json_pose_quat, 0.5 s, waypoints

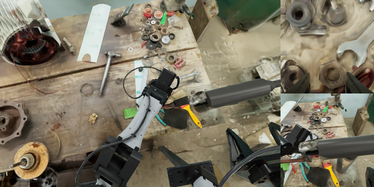R 189 -246 416, 83 0 -55, -2 -100 -3, 98. L 411 -137 25, 33 -26 -91, -62 -79 0, 43. Camera 235 -4 757, 22 -4 -97, -16 -99 0
{"right": {"position": [0.189, -0.246, 0.416], "rotation": [0.009, -0.881, 0.018, -0.473], "gripper": 0.098}, "left": {"position": [0.411, -0.137, 0.025], "rotation": [0.070, 0.923, -0.320, 0.203], "gripper": 0.043}}

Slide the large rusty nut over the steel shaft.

{"left": {"position": [0.407, -0.142, 0.009], "rotation": [0.075, 0.921, -0.318, 0.213], "gripper": 0.042}}
